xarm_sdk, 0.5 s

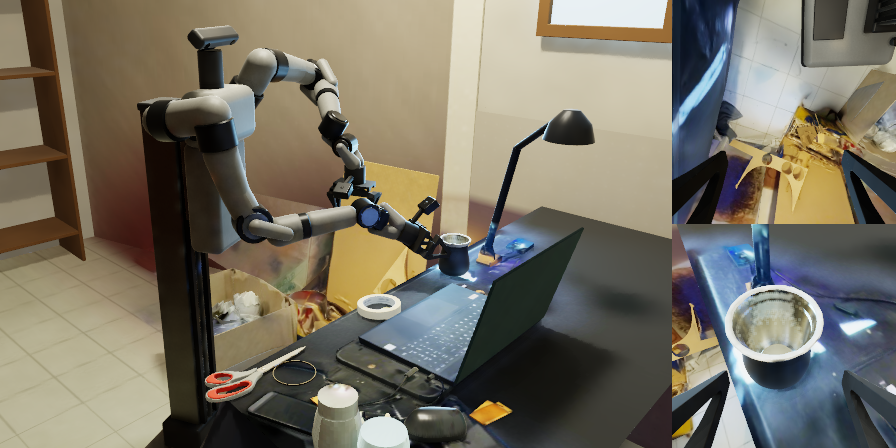R 535 174 84, 67 55 -49, 64 -77 1, 89. L 301 170 151, -1 -2 -100, -100 3 1, 89. Camera 821 -1388 722, -32 88 -34, 94 34 0
right.set_servo_cartesian([535.4, 174.5, 84.5, 178.6, -60.4, 41.1])
right.set_gripper_position(845)
left.set_servo_cartesian([300.6, 169.7, 151.2, 179.6, -0.9, -91.5])
left.set_gripper_position(844)

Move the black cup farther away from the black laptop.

right.set_servo_cartesian([512.8, 155.4, 100.7, 179.8, -59.6, 40.4])
right.set_gripper_position(850)
left.set_servo_cartesian([297.9, 168.5, 150.0, 179.6, -0.9, -91.5])
